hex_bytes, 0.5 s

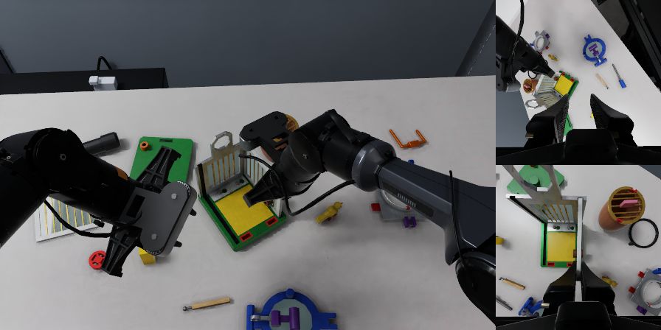R 52 617 400, -20 93 30, 84 0 55, 6. L -94 515 273, 48 86 16, -42 39 -82, 38. Camera 719, 0 81 59, 100 0 0

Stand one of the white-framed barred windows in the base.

7FB8097FB8177FA803C047258098038537D86EB64E
